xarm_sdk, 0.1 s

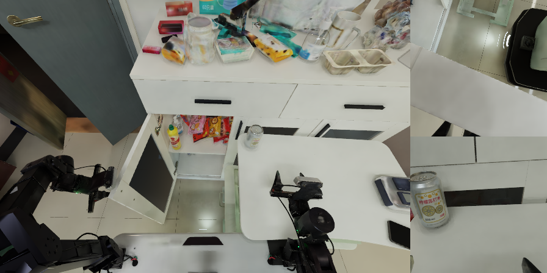R 245 -318 403, 99 -7 -14, -8 -99 -7, 88. L 213 339 345, 9 -51 -86, -98 -18 0, 25. Camera 25 -7 993, 55 0 -83, -1 -100 0
right.set_servo_cartesian([245.3, -318.0, 402.8, -152.0, -80.9, -32.1])
right.set_gripper_position(850)
left.set_servo_cartesian([212.9, 338.6, 344.8, 179.7, -31.0, -79.6])
left.set_gripper_position(240)

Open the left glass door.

right.set_servo_cartesian([245.3, -318.0, 402.9, -152.0, -80.9, -32.2])
left.set_servo_cartesian([218.4, 353.7, 376.4, 180.0, -31.9, -77.5])
left.set_gripper_position(651)
